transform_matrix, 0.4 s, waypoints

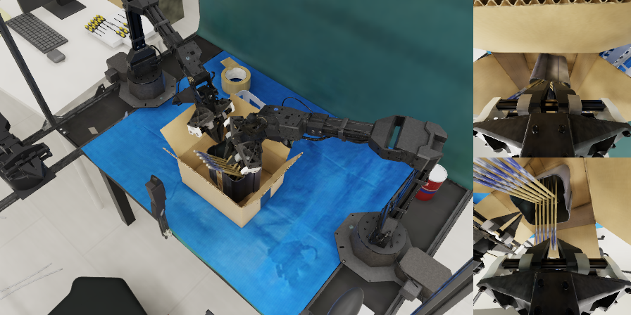R -134 -61 206, -21 38 -90, -47 -85 -25, 12. L -65 50 143, -4 -33 -94, 100 2 -5, 0. Camera -617 -523 1074, 46 41 -79, 67 -74 0
right matrix: 0.858 -0.469 -0.209 -0.134 -0.370 -0.846 0.383 -0.061 -0.357 -0.251 -0.900 0.206; gripper: 0.012
left matrix: -0.033 0.999 -0.044 -0.065 0.945 0.017 -0.328 0.050 -0.326 -0.052 -0.944 0.143; gripper: 0.000

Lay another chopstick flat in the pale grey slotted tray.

right matrix: 0.858 -0.471 -0.204 -0.133 -0.375 -0.847 0.376 -0.059 -0.350 -0.246 -0.904 0.198
left matrix: -0.036 0.998 -0.043 -0.064 0.952 0.021 -0.306 0.052 -0.305 -0.052 -0.951 0.137
